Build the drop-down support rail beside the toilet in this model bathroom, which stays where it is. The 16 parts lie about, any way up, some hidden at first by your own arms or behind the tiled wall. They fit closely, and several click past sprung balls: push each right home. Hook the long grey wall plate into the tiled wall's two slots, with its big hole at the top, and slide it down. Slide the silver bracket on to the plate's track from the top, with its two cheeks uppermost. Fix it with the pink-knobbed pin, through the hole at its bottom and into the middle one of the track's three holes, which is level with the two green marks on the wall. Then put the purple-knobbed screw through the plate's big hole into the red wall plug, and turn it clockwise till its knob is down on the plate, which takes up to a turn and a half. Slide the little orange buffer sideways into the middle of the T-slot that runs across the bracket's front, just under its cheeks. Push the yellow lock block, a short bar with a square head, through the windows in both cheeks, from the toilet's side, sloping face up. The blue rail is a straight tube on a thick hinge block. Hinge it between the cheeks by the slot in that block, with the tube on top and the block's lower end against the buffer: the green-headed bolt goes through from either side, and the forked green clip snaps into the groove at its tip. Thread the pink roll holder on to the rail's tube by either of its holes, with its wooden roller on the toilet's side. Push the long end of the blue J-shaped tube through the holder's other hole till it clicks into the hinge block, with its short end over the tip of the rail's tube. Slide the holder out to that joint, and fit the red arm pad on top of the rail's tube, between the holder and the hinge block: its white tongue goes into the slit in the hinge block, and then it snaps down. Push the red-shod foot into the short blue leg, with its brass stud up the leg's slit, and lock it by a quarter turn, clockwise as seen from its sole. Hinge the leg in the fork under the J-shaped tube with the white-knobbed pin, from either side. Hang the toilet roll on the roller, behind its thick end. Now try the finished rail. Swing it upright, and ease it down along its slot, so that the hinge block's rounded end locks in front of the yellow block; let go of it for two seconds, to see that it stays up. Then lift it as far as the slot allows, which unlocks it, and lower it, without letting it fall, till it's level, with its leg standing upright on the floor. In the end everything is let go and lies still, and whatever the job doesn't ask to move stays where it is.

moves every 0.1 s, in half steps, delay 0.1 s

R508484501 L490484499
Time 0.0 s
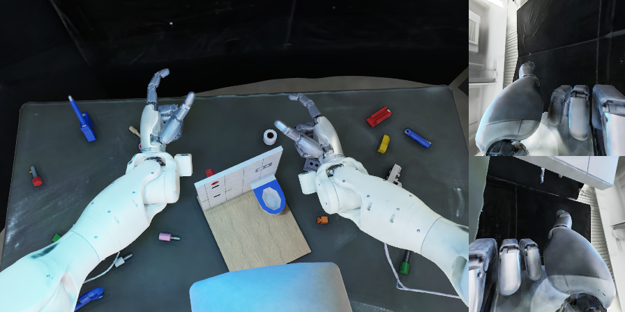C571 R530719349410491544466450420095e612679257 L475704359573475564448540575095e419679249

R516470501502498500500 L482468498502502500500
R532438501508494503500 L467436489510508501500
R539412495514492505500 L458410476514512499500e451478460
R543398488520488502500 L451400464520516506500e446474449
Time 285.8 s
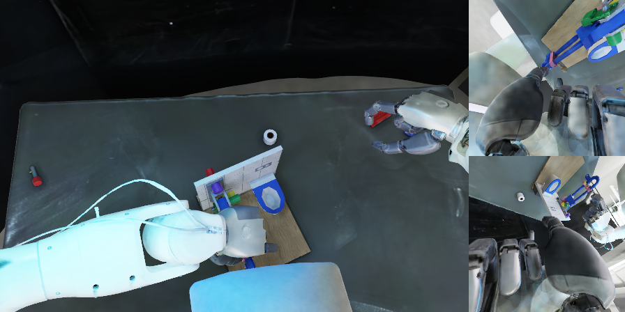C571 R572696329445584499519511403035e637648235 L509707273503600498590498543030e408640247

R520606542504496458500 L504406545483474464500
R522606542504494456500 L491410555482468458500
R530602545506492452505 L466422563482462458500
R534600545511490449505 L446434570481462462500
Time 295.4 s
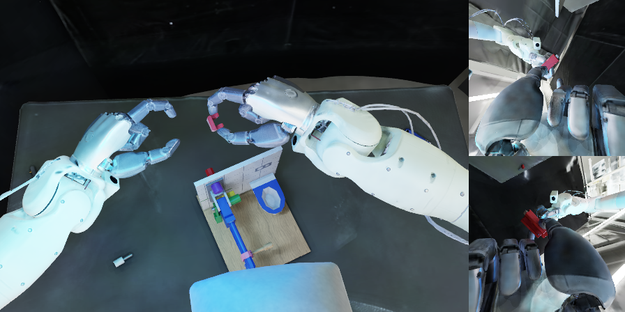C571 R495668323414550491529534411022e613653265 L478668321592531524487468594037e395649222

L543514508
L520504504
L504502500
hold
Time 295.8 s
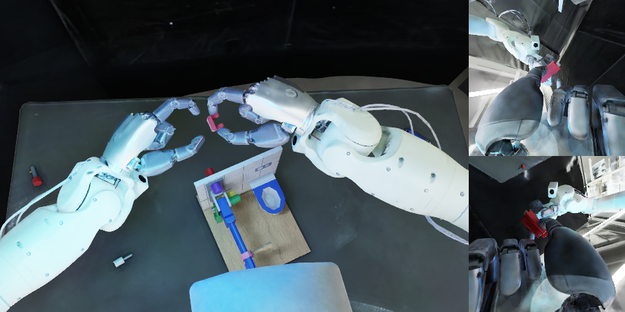C571 R495668323414550491529534411022e613653265 L486670323593527525484469594037e398650230

hold
L518506504500498496500
L536510507501496494500
L530508507
L516506503
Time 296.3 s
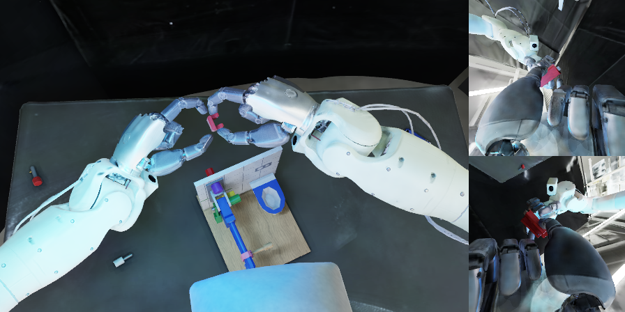C571 R495668323414550491529534411022e613653265 L490672323593525526482469593037e399651233

L510504503
L510504503
L508502503
L506502503
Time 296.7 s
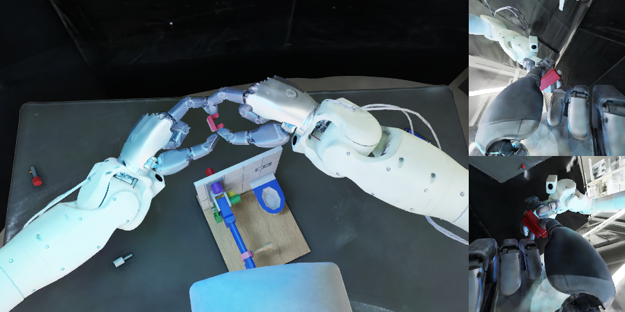C571 R495668323414550491529534411022e613653265 L492672324593525526482469593037e400651235

L502502500500500500461
L500502500500500500461
L500500500500500502477
L500500500500500502477
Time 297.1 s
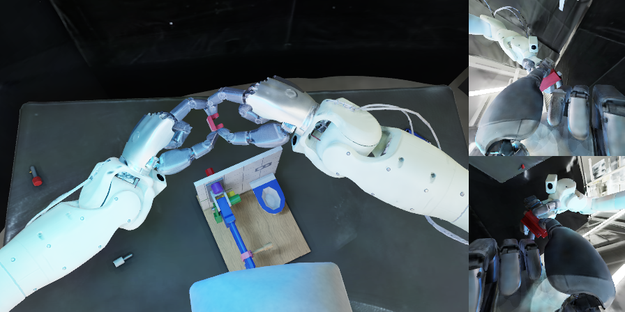C571 R495668323414550491529534411022e613653265 L493672324593525526482469593025e400651235

L500502500500500500477
hold
hold
hold
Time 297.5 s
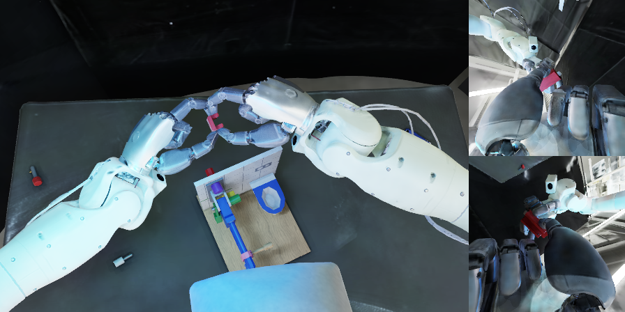C571 R495668323414550491529534411022e613653265 L493672324593525527482469593025e400651235

hold
R500500500500500500521
R500500500500500500521
R500500500500500500516
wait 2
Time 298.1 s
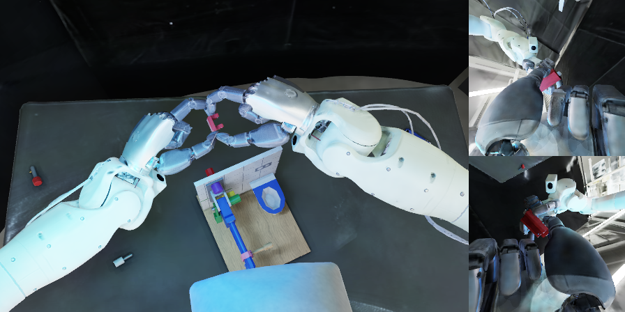C571 R495668323414550491529534411037e613653265 L493673324593525526482469593025e400651235

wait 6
R508496501
R516492501
R530482503
R540476503
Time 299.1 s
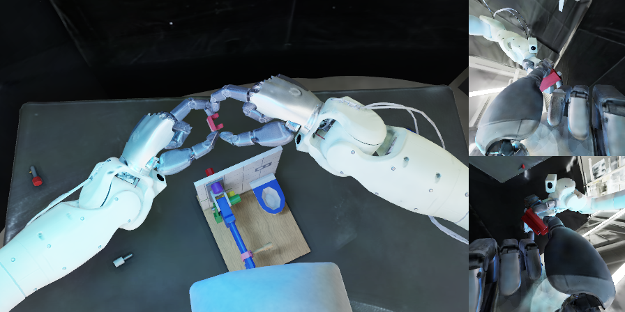C571 R498666323414550491529534411037e615653264 L493673324593525526482469593025e400651235

R524486502
R506498501
hold
hold
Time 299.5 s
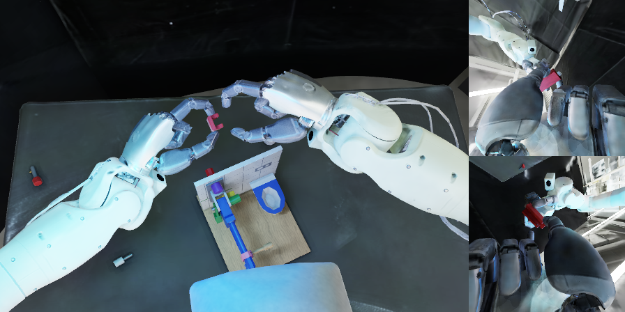C571 R502664323414550491529534411037e617652262 L493673324593525526482469593025e400651235

L486488505502500502490
L471476508504500504490
L453476510512512521490
L441480513519526538490
L456504502516530548490
